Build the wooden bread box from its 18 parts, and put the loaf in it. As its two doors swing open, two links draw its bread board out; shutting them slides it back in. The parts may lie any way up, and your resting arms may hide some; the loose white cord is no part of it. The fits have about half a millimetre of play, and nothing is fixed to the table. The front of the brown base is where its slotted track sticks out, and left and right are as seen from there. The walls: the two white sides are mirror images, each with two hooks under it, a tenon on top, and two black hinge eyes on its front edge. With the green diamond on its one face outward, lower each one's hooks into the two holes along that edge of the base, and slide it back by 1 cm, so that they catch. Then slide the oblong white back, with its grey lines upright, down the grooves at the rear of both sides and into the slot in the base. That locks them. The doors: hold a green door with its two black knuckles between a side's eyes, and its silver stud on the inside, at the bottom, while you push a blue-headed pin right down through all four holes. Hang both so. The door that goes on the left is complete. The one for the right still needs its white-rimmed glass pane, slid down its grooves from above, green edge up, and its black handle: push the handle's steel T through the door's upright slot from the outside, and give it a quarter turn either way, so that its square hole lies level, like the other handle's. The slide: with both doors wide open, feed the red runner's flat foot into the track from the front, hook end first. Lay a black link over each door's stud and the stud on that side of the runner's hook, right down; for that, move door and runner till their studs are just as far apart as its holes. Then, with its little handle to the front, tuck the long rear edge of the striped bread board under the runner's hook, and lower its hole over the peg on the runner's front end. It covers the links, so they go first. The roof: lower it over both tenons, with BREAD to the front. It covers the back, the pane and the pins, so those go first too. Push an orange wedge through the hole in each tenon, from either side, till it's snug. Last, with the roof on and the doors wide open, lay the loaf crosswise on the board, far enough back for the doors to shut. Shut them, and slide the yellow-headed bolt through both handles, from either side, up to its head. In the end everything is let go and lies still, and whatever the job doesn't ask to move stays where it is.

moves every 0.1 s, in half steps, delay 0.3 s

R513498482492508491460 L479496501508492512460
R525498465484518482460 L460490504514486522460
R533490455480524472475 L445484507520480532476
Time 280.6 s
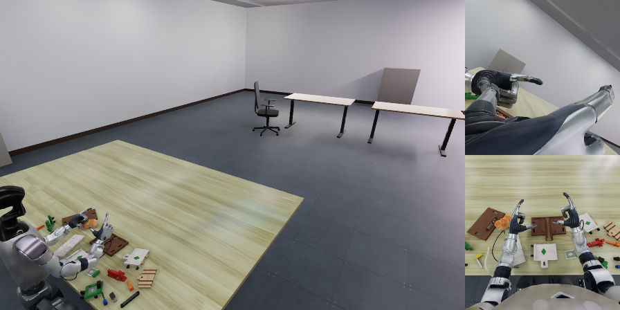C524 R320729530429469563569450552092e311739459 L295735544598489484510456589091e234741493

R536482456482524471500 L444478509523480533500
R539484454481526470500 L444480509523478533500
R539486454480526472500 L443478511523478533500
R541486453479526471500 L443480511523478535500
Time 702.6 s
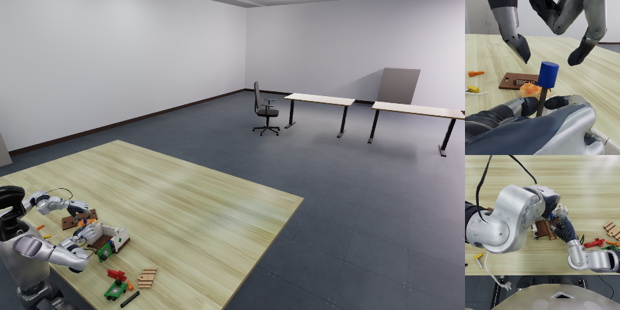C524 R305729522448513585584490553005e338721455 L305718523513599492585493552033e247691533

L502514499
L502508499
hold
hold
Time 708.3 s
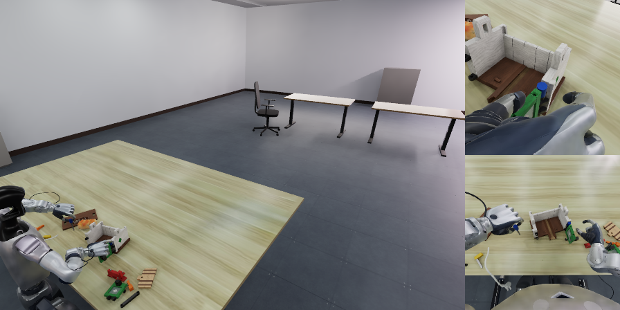C524 R339747504493548587598488515039e339717436 L276731535513599505596486525015e207685516

R544526458479522497500 L494508499
R544528453477522498500 L496506498
R544532443476524499500e490502478
R542530447477522498500e488506477
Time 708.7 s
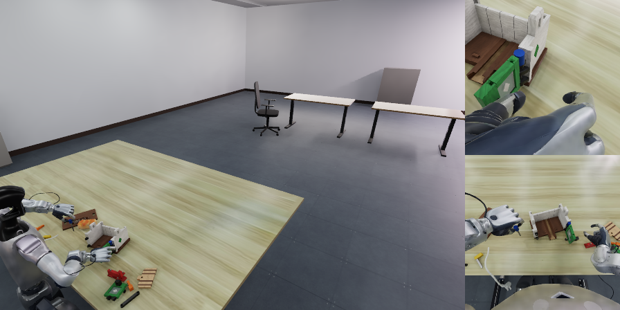C524 R345751498503557582599487505039e338718433 L276731535513599504596487525015e207685516

R541524445477522498500
R543520441476522496500
R534522442477522501500
R532524439477522501500
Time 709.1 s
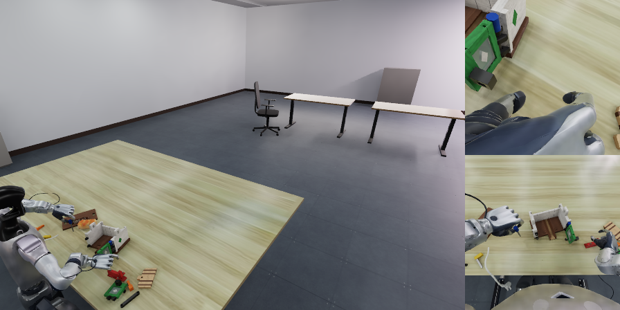C524 R352756489513567573599486495039e336717429 L276732534512599504596487526015e207685516

R530522436478522502500e487504480
R531522433477522501500e485506476
R522510460486514500500
R521502470489510498500
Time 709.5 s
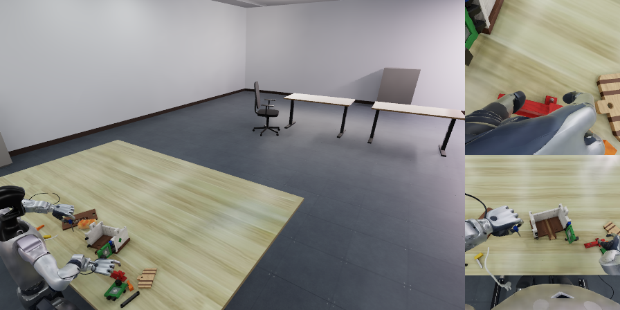C524 R358760478522576560597484484039e336716427 L276732535512599504596487526015e207685516

R514506467488510500500
R512510464487512501500
R510510467487510501500e488510489
R509508470489508502500e485512488
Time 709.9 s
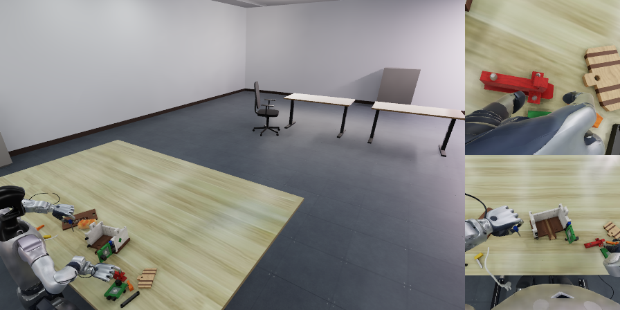C524 R361761472526580553596483478039e334717424 L276732535512599504596487526015e207685516

R510506475490508499500
R513500480493506497500
R508504479493506500500
R508504476493506500500
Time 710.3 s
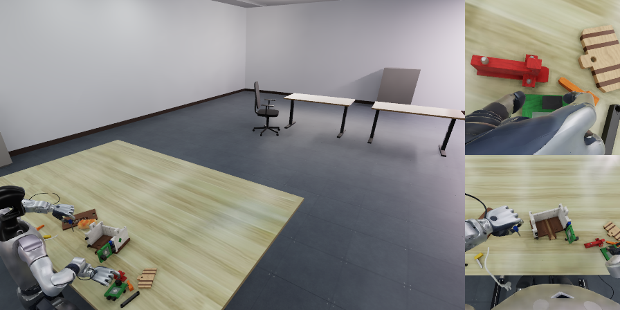C524 R361763468527583548595483475039e332718423 L276732535512599504596487526015e207685516

R507504481493504500500e488510493
R504504488494504502500e488512496
R505500492
R506498494
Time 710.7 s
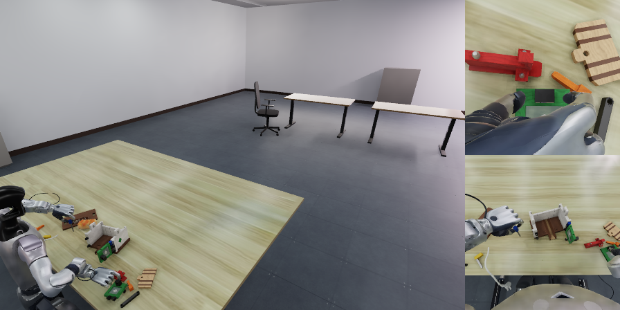C524 R363763465529584545595482472039e332718422 L276732535512599504596487526015e207685516

R502502496
R500502496
R500502496
R500502496
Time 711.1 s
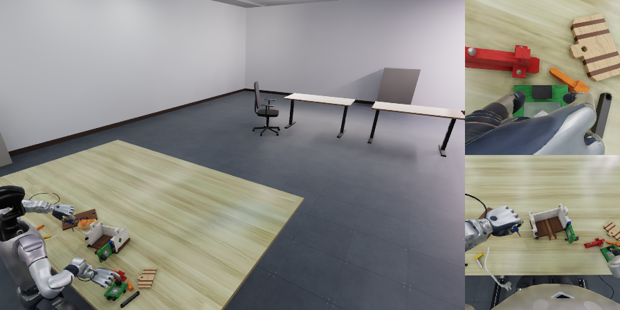C524 R363763465529585544594482472039e330719422 L276732535512599504596487526015e207685516

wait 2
R504514502
R506524506
R505528508
R504526507
R504522507
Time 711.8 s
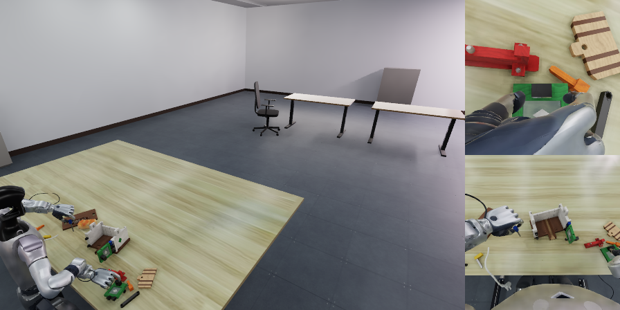C524 R364765465530585543594482472039e330720422 L276732535512599504596487526015e207685516

R504518507e489518505
R502512506e487518501
R503510505
R508510502
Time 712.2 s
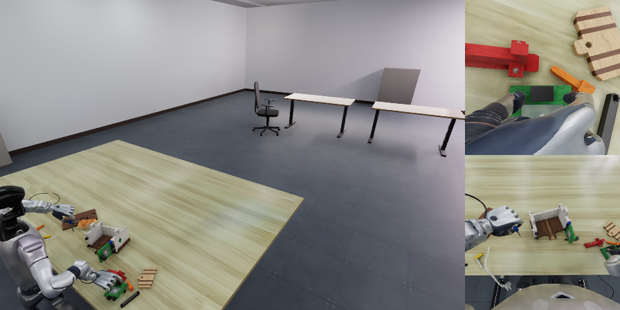C524 R364768466529586543594482472039e330722424 L276732535512599504596487526015e207685516

R505514504
R502508506
R499504506
R499500506
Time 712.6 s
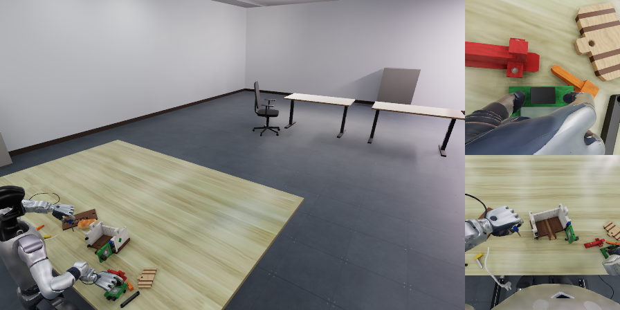C524 R365771466530586542594482471039e329724424 L276732535512599504596487526015e207685516

R500500504
R500500504
R500500504
R500500504
hold
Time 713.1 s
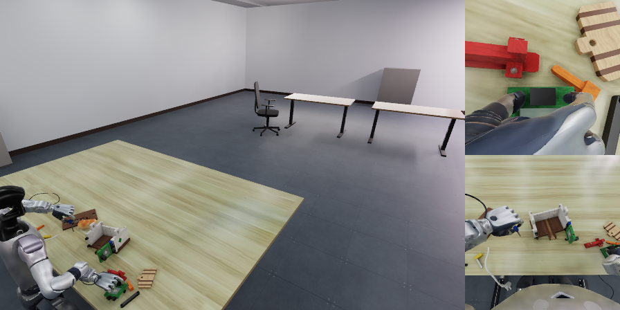C524 R365771466530586542594482472039e328725425 L276732535512599504596487526015e207685516

hold
hold
R500500500500498500460
R500500500500498500460
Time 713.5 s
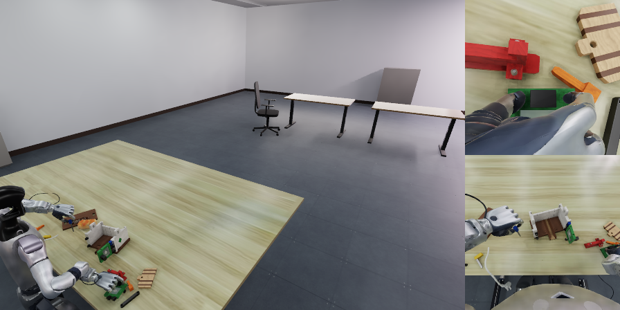C524 R365771467530585543594482472039e329725425 L276732535512599504596487526015e207685516

R500500500500500500480
R497502499500500500480
R497502499500500500480
hold
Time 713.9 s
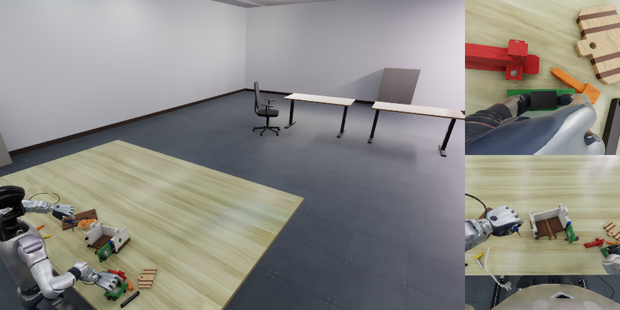C524 R365771467530585543594481472023e329725425 L276732535512599504596487526015e207685516

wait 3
R499478498
R498454497501496502490
R495456496501482502490
R496470498502470499490
R492488498503460498490
R491492501505458497490
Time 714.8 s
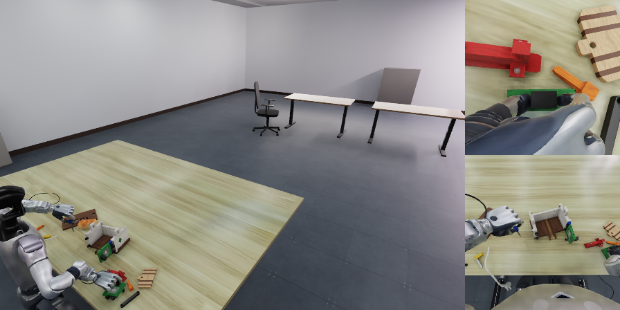C524 R364767465527586543595482476023e329721422 L276732535512599504596487526015e207685516

R492494503505456497490
R492494503505456497490
R494496499503456498490
R495496496502456496490
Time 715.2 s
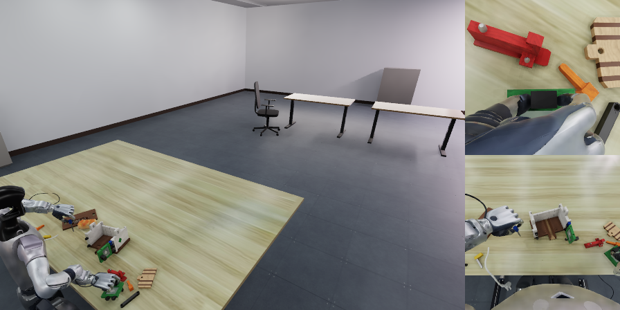C524 R362767463517586547598483495023e331713417 L276732535512599504596487526015e207685516

R495496496502456496490
R494496494502456496490
R496498493503456498490
R495498492503456498490
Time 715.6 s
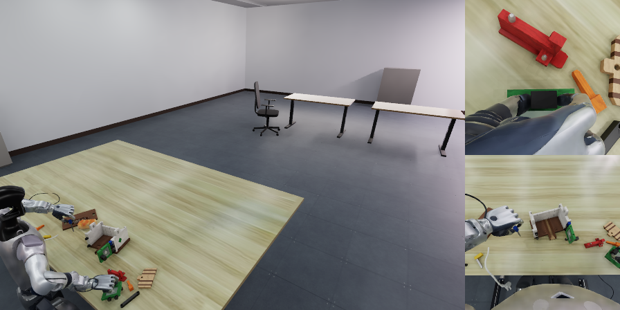C524 R360767461503586551596483523023e332705415 L276732535512599504596487526015e207685516

R495498489501458497490
R494498487499458498490
R496500486499458498490
R496500486499456498490
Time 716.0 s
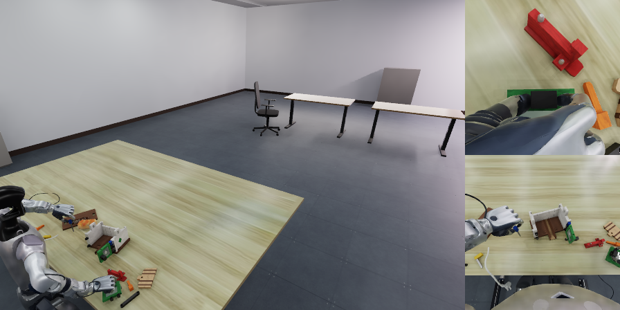C524 R358767460489585552587483546023e332702415 L276732535512599504596487526015e207685516

R498500485501458497490
R495500484499458498490
R495502482499458498490
R497500481498458497490
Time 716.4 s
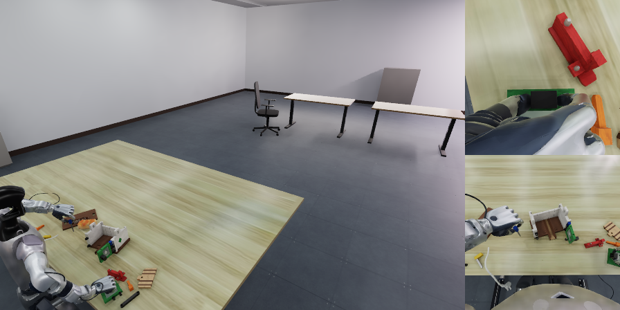C524 R357767459476585548572482567023e333702415 L276732535512599504596487526015e207685516

R499500484497474499490
R503500486497490499490
R506498491
R510496496
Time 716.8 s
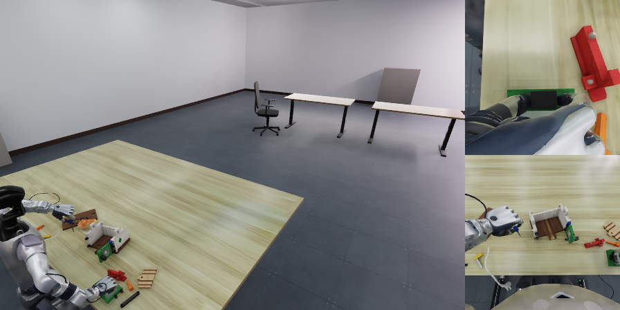C524 R355768457466585540553482583023e333705417 L276732535512599504596487526015e207685516

R512494500
R512494500
R512494500
R509496499
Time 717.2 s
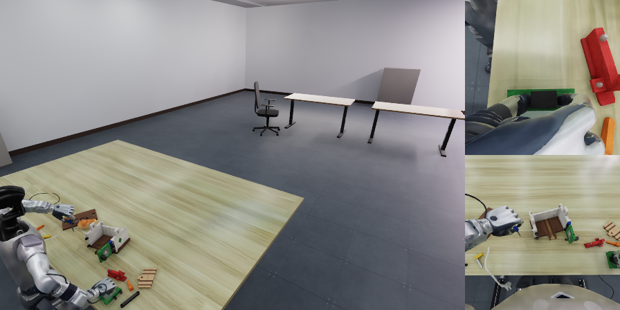C524 R354768456464585539552483584023e333706417 L276732535512599504596487526015e207685516

R506496501
R503498501
hold
hold
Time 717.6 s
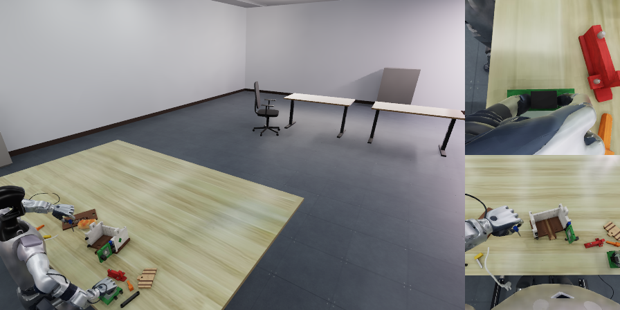C524 R355768456466585540553482583023e333706417 L276732535512599504596487526015e207685516

hold
R500506500501500497490
R500512500502502496490
R498518501
R499518498501500497490
R498518497
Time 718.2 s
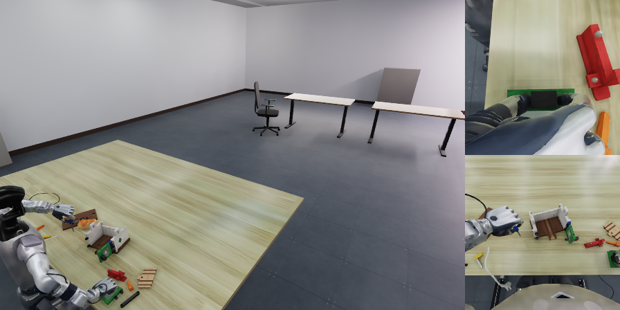C524 R356768456467585541554481582023e333706417 L276732535512599504596487526015e207685516

R497518495
R495514496
R495510496
R495506496
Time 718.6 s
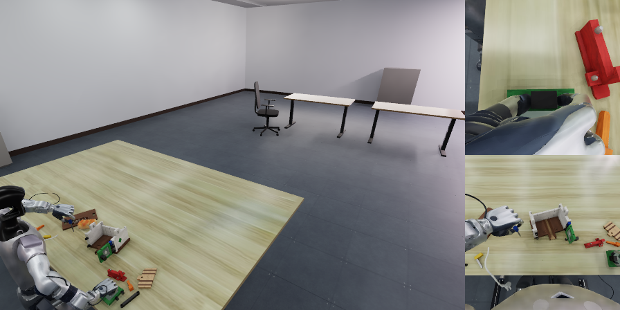C524 R356770457469585543554479581023e333709418 L276732535512599504596487526015e207685516

R494504499
R494504499
R494504499
R496504498
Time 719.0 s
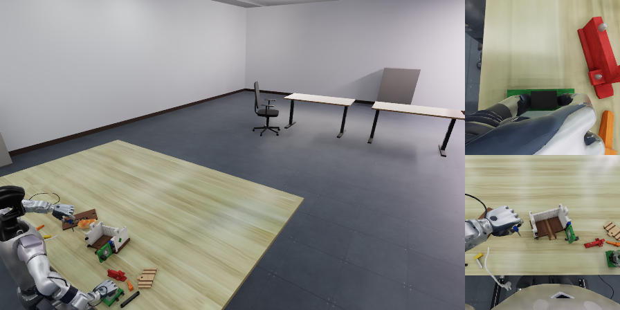C524 R356771456469585543554479581023e333710418 L276732535512599504596487526015e207685516

hold
hold
R499500498500500500514
R499500498500500500514
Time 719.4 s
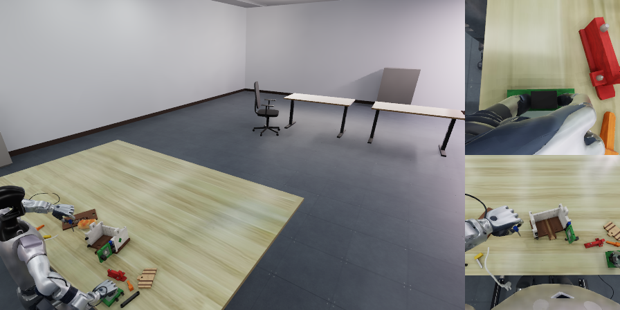C524 R356771456469585542554479582023e333710418 L276732535512599504596487526015e207685516

R500500500500500500513
hold
hold
hold
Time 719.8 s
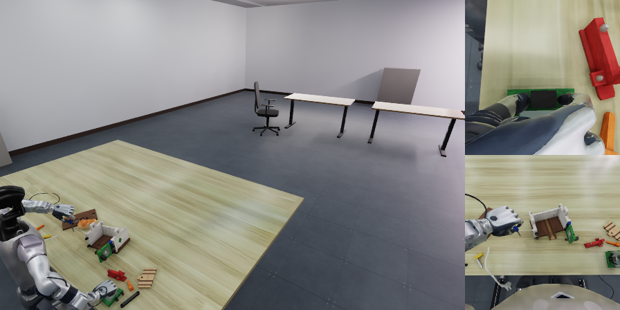C524 R356771456469585543554479582030e333710418 L276732535512599504596487526015e207685516

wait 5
R505484492
R511470484
R516456480
R519448485503502498500
R510462494494506487510
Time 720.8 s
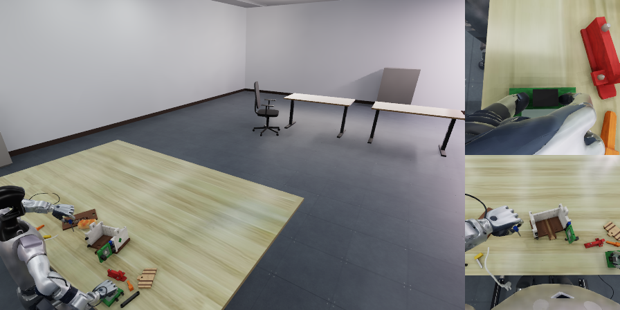C524 R356770454468586540553481583030e333708417 L276732535512599504596487526015e207685516

R503476505487508475510
R497488518484510468507
R498492523485510462500
R496494519484510463500
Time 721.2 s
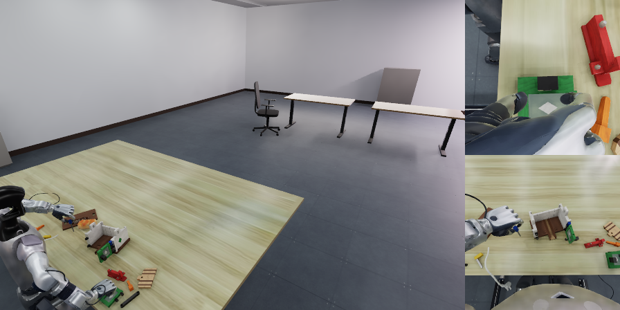C524 R358764451472589537553482583036e334701417 L276732535512599504596487526015e207685516

R495496515481510462500
R494496513479510464500
R495498510479510464500
R494496509476510463500
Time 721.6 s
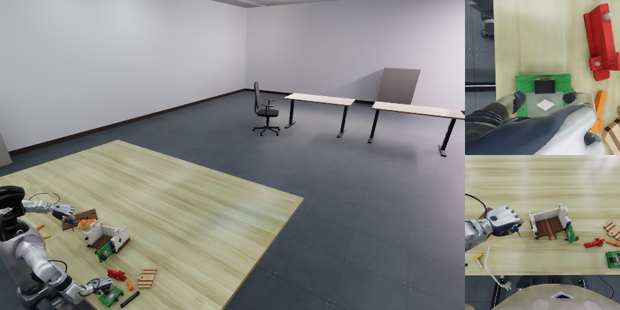C524 R357763453492596527553481583038e335692418 L276732535512599504596487526015e207685516

R493496507476508463500
R490496506476508463500
R492494505476506463500
R490494506476506463500
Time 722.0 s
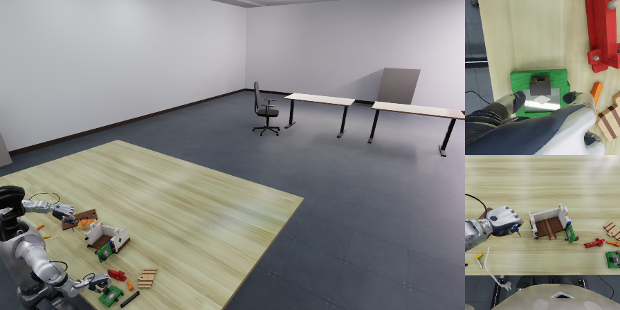C524 R356763455513598514554481582038e334693417 L276732535512599504596487526015e207685516

R489492505476506463500
R486494504476506463500
R485494502476506463500
R489496498484504475500
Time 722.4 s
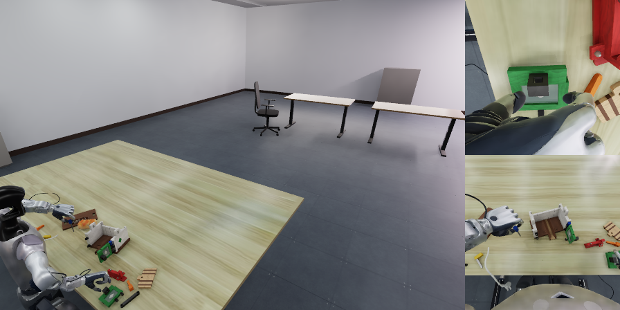C524 R355763456534594499554482582038e333702416 L276732535512599504596487526015e207685516

R487496494494500487500e491518496
R492498491e489502486
R497494507
R501492513504496500500
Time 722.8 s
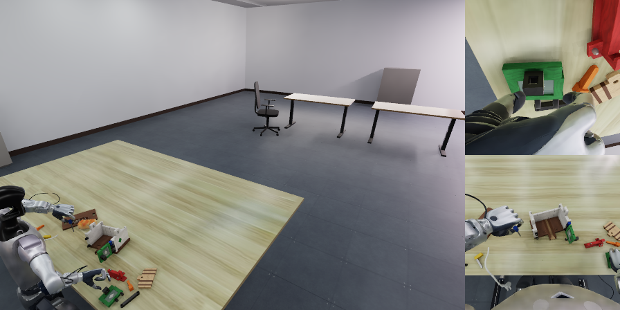C524 R354763457550586486554482582038e333712420 L276732535512599504596487526015e207685516

R498496508
R495498503
hold
hold
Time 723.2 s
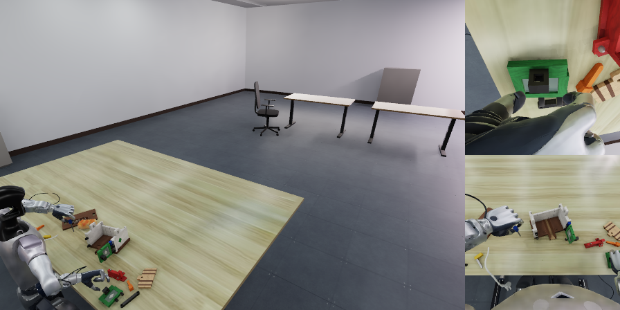C524 R353762457551585486554481582039e332712419 L276732535512599504596487526015e207685516

hold
hold
R505514497500498500500
R508524495499496498500
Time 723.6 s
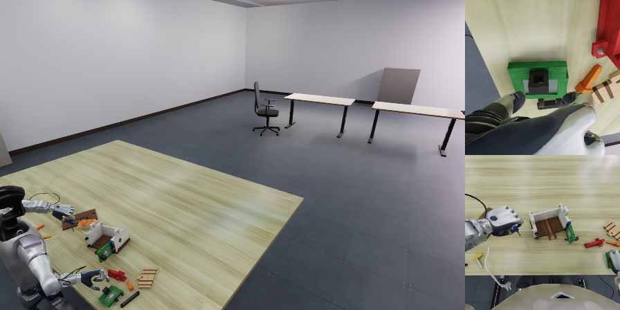C524 R353762457550585487554482582039e332712418 L276732535512599504596487526015e207685516

R511530491
R511526491
R509522492e484510486
R509520492500500500500e483510485
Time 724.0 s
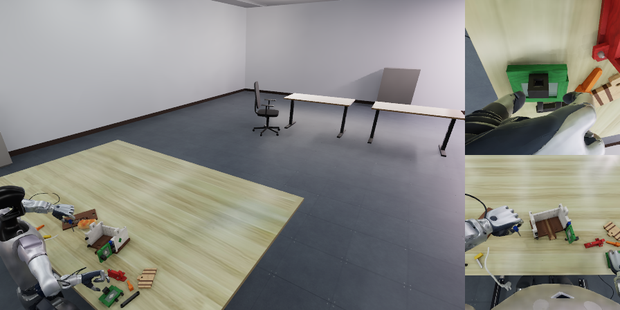C524 R353764457551585488552481583039e331713418 L276732535512599504596487526015e207685516

R511512498
R511508502
R509514499
R507516496
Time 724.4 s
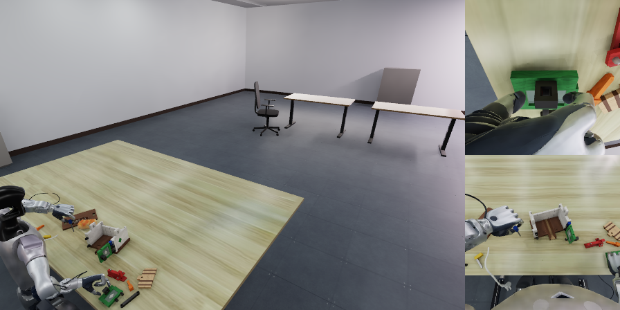C524 R354768456551585488551481584039e329715416 L276732535512599504596487526015e207685516

R507512496
R505506497
R503502498
hold
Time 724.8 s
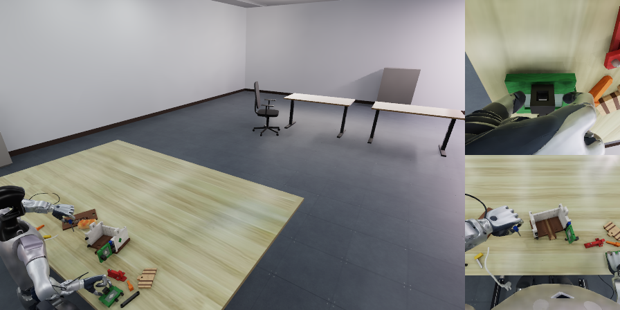C524 R355770456551585489551481584039e328716416 L276732535512599504596487526015e207685516

hold
hold
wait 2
R502500499499500498460
R502500499500500500460
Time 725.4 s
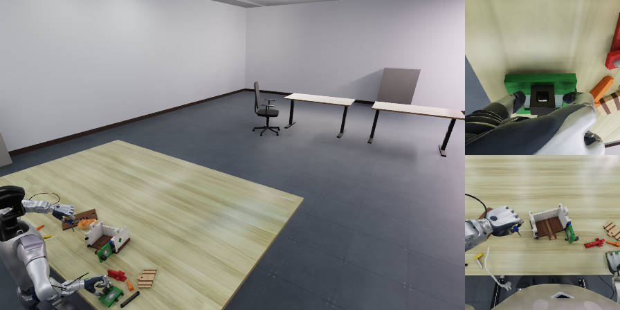C524 R355770456551585489551481584039e328716416 L276732535512599504596487526015e207685516

R500500500500500500480
R497502499500500500479
R497500499500500500479
R499500498
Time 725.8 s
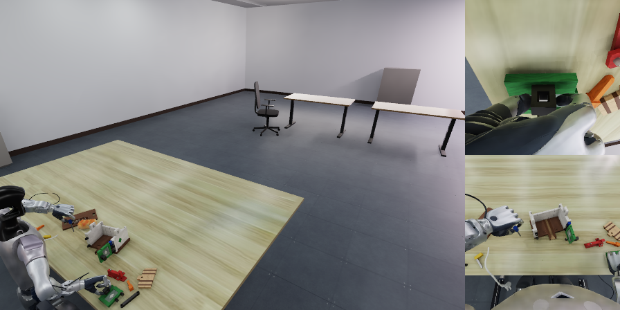C524 R356770455551585488552481583023e328716416 L276732535512599504596487526015e207685516

hold
hold
hold
R503474501
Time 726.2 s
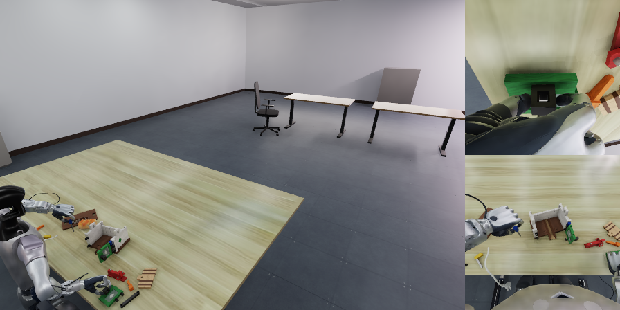C524 R356770455551585488552481583023e329715416 L276732535512599504596487526015e207685516

R506448501
R537432505502496506490
R566430510506494513490
R554448518509500530490
R522462531515506542490
R487478539517514546490
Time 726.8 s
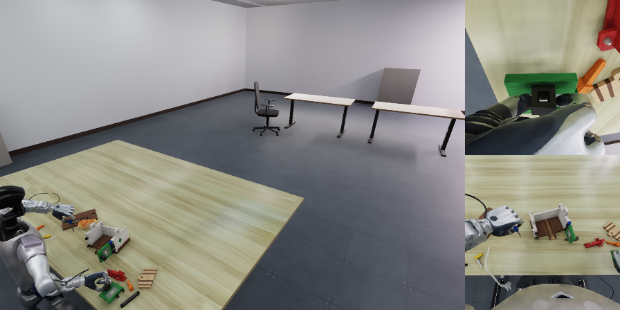C524 R360762454551585487549483585023e332707416 L276732535512599504596487526015e207685516

R472484537516518544490
R457490537516522544490
R457492532513522542490
R454494532514522541490
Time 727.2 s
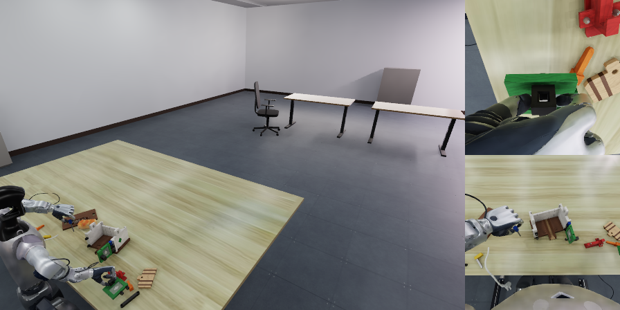C524 R364756457531595489555492583023e336691420 L276732535512599504596487526015e207685516

R454494532513522539490
R457492530513522539490
R457492530511524540490
R461494528511524540490
